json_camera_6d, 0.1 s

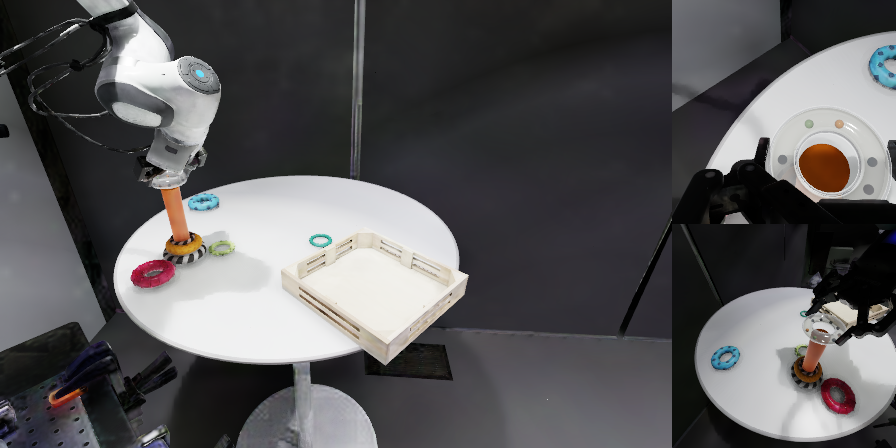R -393 -106 850, -51 38 77, 71 -32 63, 84. Camera 529, 1 -88 -48
{"arm": {"position": [-0.393, -0.106, 0.850], "rotation": [-0.490, -0.866, 0.103, 0.705, -0.324, 0.630], "gripper": 0.084}}

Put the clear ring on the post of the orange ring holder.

{"arm": {"position": [-0.393, -0.095, 0.856], "rotation": [-0.499, -0.862, 0.093, 0.699, -0.336, 0.631], "gripper": 0.045}}
